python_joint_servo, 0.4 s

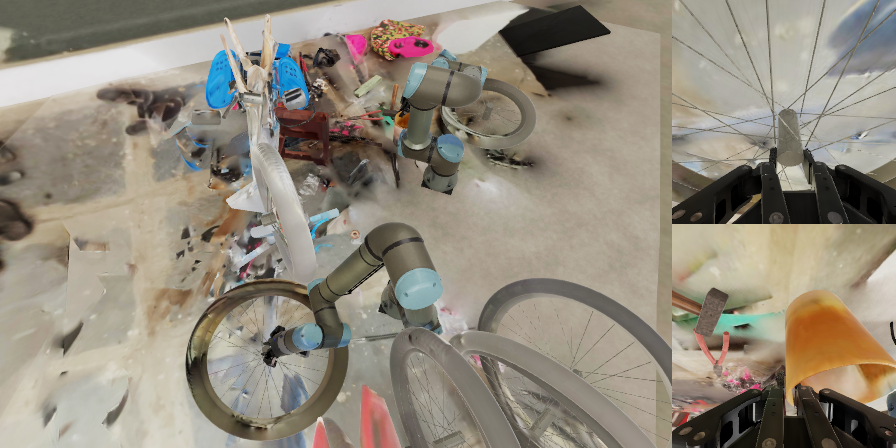R joints 1 -103 134 -89 -64 -139, 254 -500 126, 43 48 -77, -70 71 5, 11. L joints 126 -78 134 -177 -104 23, 382 668 62, 53 10 -84, -17 98 1, 33. Camera 9 975 1590, 18 -48 -86, -94 -35 0
right.servo_j([0.015, -1.804, 2.331, -1.554, -1.118, -2.434])
right.gripper.move(0.011)
left.servo_j([2.199, -1.356, 2.341, -3.094, -1.818, 0.401])
left.gripper.move(0.033)

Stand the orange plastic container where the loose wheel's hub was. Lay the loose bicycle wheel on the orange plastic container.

right.servo_j([0.014, -1.828, 2.309, -1.507, -1.118, -2.435])
right.gripper.move(0.000)
left.servo_j([2.200, -1.390, 2.331, -3.045, -1.819, 0.403])
left.gripper.move(0.000)
